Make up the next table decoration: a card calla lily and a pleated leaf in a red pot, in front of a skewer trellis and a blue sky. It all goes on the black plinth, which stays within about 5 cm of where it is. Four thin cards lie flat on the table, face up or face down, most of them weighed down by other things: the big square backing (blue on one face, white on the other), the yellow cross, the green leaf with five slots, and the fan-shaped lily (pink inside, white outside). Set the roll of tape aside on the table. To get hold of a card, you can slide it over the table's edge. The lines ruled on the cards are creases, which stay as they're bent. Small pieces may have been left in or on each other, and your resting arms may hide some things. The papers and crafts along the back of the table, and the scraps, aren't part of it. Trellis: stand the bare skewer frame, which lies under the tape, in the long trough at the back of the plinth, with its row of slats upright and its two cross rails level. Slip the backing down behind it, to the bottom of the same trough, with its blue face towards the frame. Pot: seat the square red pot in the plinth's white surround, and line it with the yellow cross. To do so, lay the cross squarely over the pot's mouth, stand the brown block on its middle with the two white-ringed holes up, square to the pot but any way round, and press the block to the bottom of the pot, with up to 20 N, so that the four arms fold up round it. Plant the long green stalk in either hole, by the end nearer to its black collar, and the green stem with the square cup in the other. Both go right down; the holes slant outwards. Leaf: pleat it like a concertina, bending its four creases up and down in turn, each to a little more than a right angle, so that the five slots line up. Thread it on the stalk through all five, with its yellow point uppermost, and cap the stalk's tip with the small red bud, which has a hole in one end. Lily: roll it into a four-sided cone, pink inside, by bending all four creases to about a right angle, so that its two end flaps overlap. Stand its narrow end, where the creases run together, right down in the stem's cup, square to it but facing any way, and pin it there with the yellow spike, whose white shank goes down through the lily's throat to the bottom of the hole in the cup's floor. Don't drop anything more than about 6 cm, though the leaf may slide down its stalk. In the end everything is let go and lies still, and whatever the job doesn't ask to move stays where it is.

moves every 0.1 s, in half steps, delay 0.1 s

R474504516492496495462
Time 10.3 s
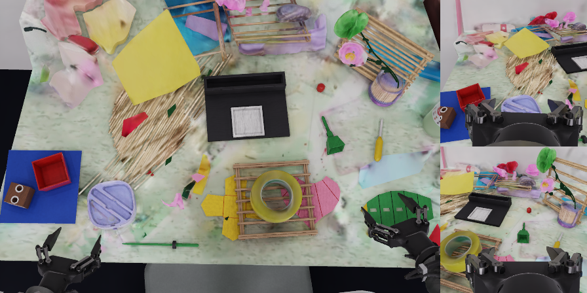C574 R591779301470560574593501537090e623709160 L428778284516559579598498482090e440732140

R449510529483490488462
R425498545483484486471
R423496549485484487490e605528640
R423494551485484487500e633466689
R424502541483480484500
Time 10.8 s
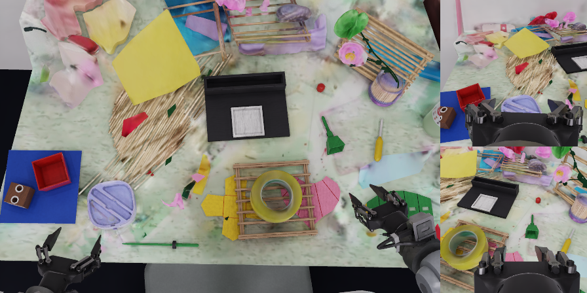C574 R580782308473573562591499541052e636714179 L428778284516559579598498482090e440732140

R448502523491482489500
R452506522489486489500e551436663
R445514525481490486500e541398725
R437512528482480482500
R438516520482480480500
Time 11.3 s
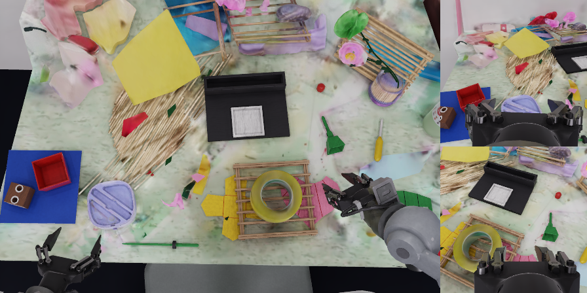C574 R565784314474584548587499549052e653696226 L428778284516559579598498482090e440732140

R439524512482482478500
R445526505484480478500
R445532491484480482500e399422653
R444536481482484482500e393442635
R444538477482484482500
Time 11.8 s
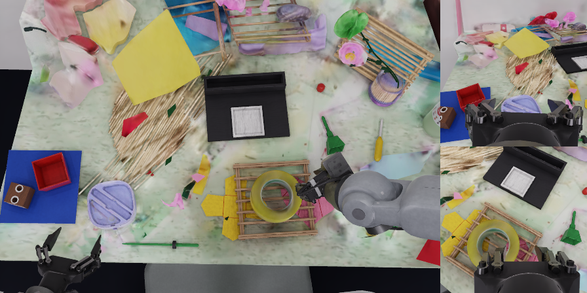C574 R550791313483595528580497560052e635670275 L428778284516559579598498482090e440732140

R444538475481484484500
R447542467481486486500
R449540469483488486500
R462530476487490491500e415488554
R467524483491490493500e422486543
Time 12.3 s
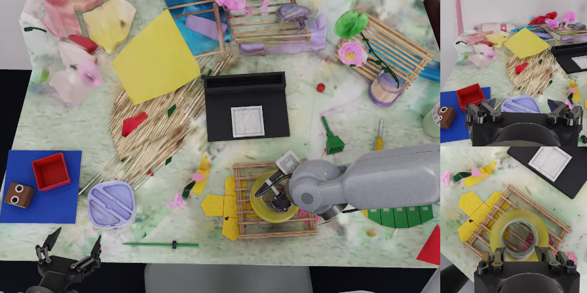C574 R538800306491599511573499568052e613666296 L428778284516559579598498482090e440732140

R473522483491492491500
R473520483491494491500
R477516486492494495500
R483514490496496496500
R485512491496498496500e453486514
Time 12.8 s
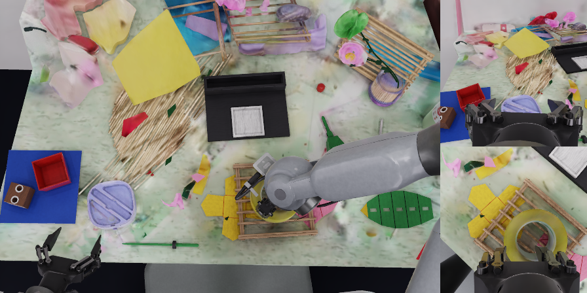C574 R533804303496600505570500571052e600666302 L428778284516559579598498482090e440732140

R487508493496496498500e453480512
R490506499496496498500
R492506499
R490508495496498498500
R491508493e463488507
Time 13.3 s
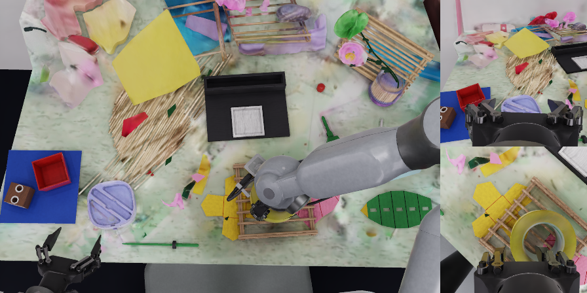C574 R530807301498600501569501572052e592664305 L428778284516559579598498482090e440732140

R492504497e469486505
hold
hold
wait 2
R500516502
R500530502
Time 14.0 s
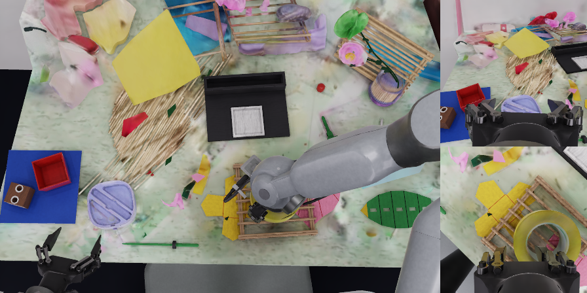C574 R529807301498600500569501573052e588663306 L428778284516559579598498482090e440732140

R502536498500498498500
R500530496e479516508
R500518496
R502514496
R500514498
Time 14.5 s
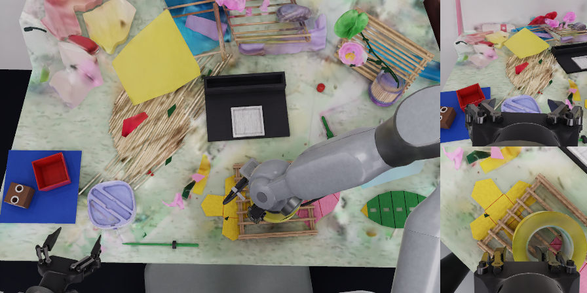C574 R529813301499600501568500573052e585667307 L428778284516559579598498482090e440732140

R500516498
R500516498
R500516498
R500514496
R500510496
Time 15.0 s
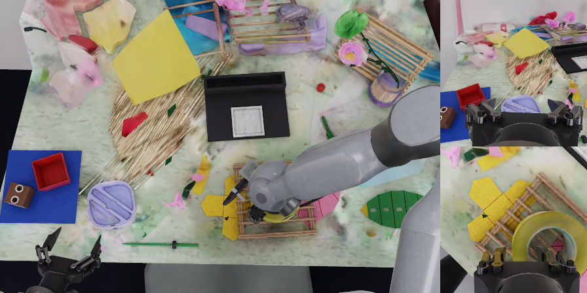C574 R529817301499600501568500573052e584669308 L428778284516559579598498482090e440732140

R500506496498500500462
R500502498498500500462
R500502498500500500472
R500502498500500500486
R500502498500500500486
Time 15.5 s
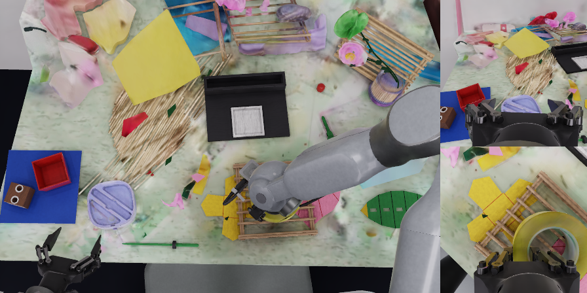C574 R529817301499600501568500573028e585669308 L428778284516559579598498482090e440732140

R500500498500500500486
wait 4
R526478498500502502490
R551454497499504506490
R570458504499506508490
R573476509501508508490
R580490505499508508490
R552492503499506506490
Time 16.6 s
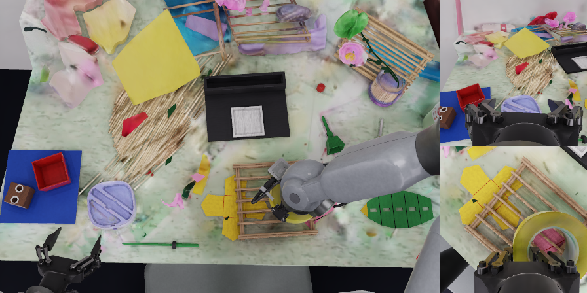C574 R543812300494600500570505572028e600663301 L428778284516559579598498482090e440732140

R554492507501508506490e551480467
R560490506501506508490e560476457
R580490505499508508490
R552492507499506506490
R553494509502506504490
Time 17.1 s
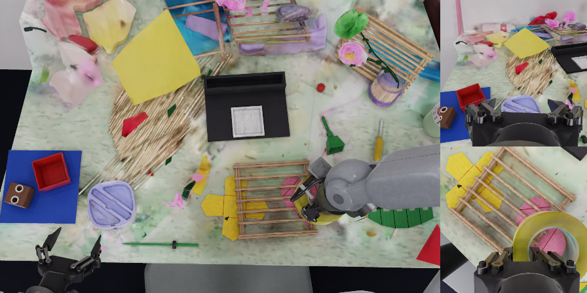C574 R558811299488599499572510569028e616660292 L428778284516559579598498482090e440732140

R561494510501502506490
R577494511499504506490e545478450
R551494513e519478472
R552496523504500500490
R560498524504494500490
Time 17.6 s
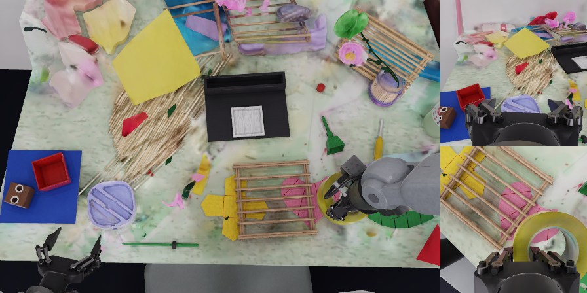C574 R571810300484599499572513568028e625657283 L428778284516559579598498482090e440732140

R576498527504494500490
R548496521
R548500527502496498490
R555502531502488496490
R575504539505486494490
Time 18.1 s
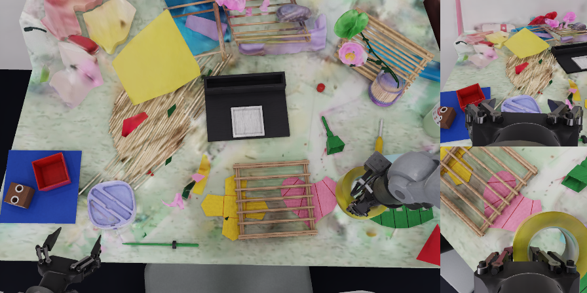C574 R587811304485599498566512574028e629655278 L428778284516559579598498482089e440732140

R550500529502492496490e516504483
R549502531503490494490e518510484
R551502535504486496490
R568506543505484494490
R550504527502490496490
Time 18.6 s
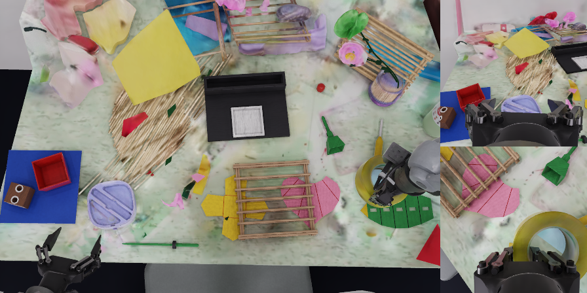C574 R601813311488599498556508582028e631656276 L428778284516559579598498482089e440732140

R552504529503490494490e517514488
R558504529503484494490e522518484
R569506541505484494490
R546504528502490496490
R552504527503490494490e517518488
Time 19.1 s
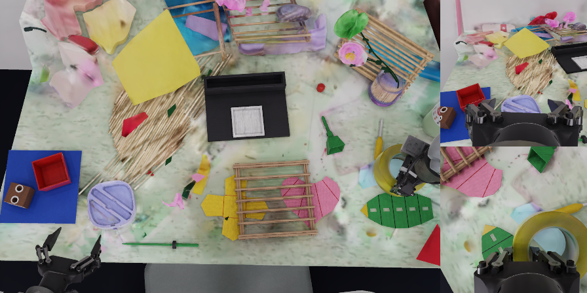C574 R613814316493600499547505588028e633659275 L428778284516559579598498482089e440732140

R557504531503484494490e522524484
R567506538505486494490
R546504528502492498490
R538508522502492496490
R536514521502490496490e515528493
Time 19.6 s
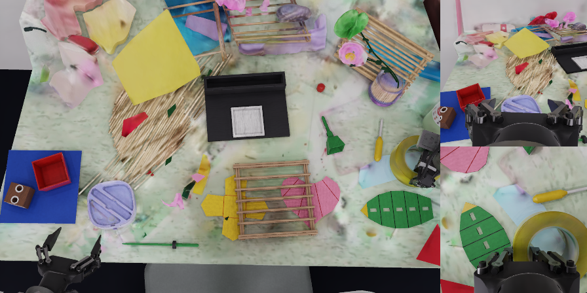C574 R626817322497600499535502594028e635663274 L428778284516559579598498482089e440732140

R534514521502492496490e517530490
R526512519502498498490
R519508512
R509510511
R503510510e506516497
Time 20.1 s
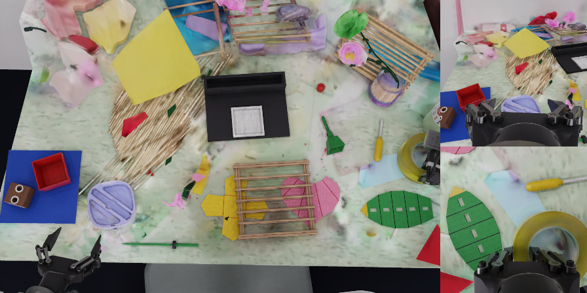C574 R632820324499600499531501595028e637668274 L428778284516559579598498482089e440732140

R499510508e509516495
R501510506
R504512504
R503510508
R501506508
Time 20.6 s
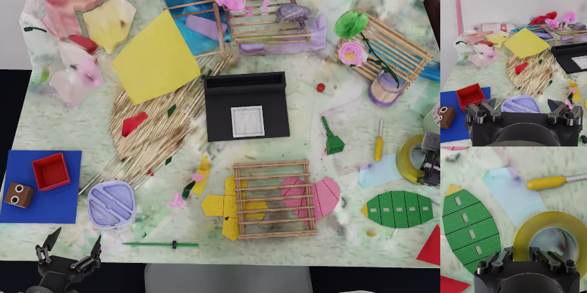C574 R631823324499600499531501595028e637670275 L428778284516559579598498482089e440732140

R501504506
R500500500
R500500500500500500490
R500490500
R500490500
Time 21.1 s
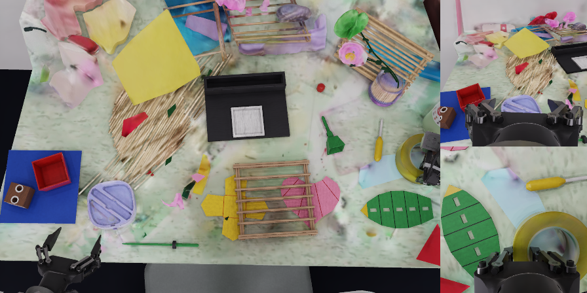C574 R631823324499600499531501595028e637671275 L428778284516559579598498482089e440732140

R502492504
R501494506
R501494506
R501494506502500500520
R501496506502500500521
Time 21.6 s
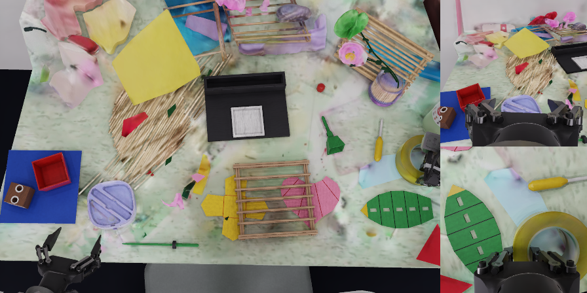C574 R631822324499600499531501595030e637670274 L428778284516559579598498482089e440732140

R502498504500500500517
R502500500500500500505
hold
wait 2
R500454502
R500410502
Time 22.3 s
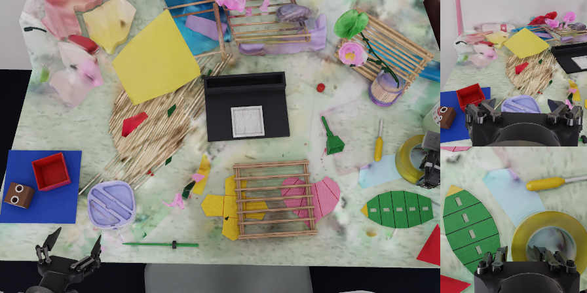C574 R631821324499600499531502595047e638669274 L428778284516559579598498482089e440732140

R497430512
R497472510e512494477
R500498496e509508489
hold
hold
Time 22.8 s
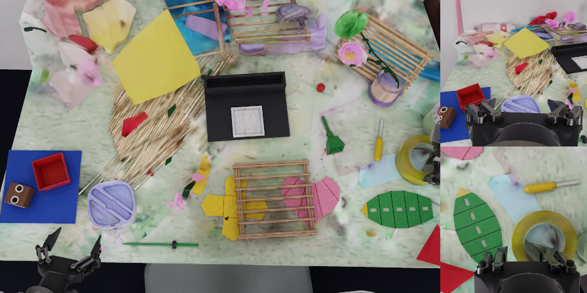C574 R631811325499600499531501595047e640664267 L428778284516559579598498482089e440732140

hold
hold
R468496497499500512532
R438494494498498524532
R440496496498496522524
R442496497498496522507
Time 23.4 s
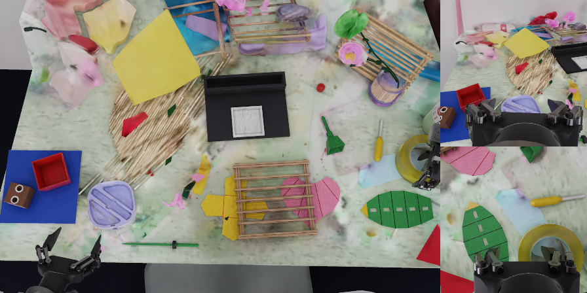C574 R624810324489599498529505595075e641665266 L428778284516559579598498482089e440732140

R432496494498496526500e518528484
R444496493496498524500e515528485
R442498493498498524500
R436498492498496526500
R443500491498496522500
